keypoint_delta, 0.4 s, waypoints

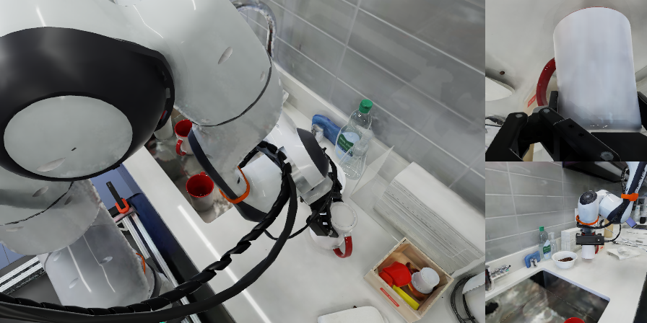R 228 698 322, 57 78 -25, 40 1 92, 75. Camera 805, 0 82 58, 100 0 0

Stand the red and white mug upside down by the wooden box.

R519510505537482528505481454
